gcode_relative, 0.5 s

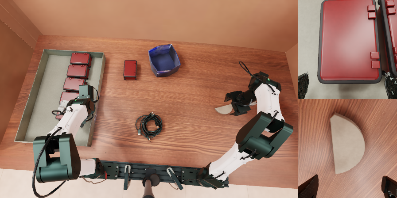R 346 -386 66, -7 17 -98, -94 -33 1, 70. L 254 389 60, 1 59 -81, 99 -9 -5, 83. Camera 74 20 893, 33 1 -94, 7 -100 1

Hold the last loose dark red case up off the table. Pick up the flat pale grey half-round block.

T1 G91 G1 X0.0 Y0.0 Z0.0 A0.0 B0.0 C0.0 S69.8
T2 G91 G1 X31.5 Y-48.0 Z34.7 A0.4 B-0.4 C-12.4 S86.8
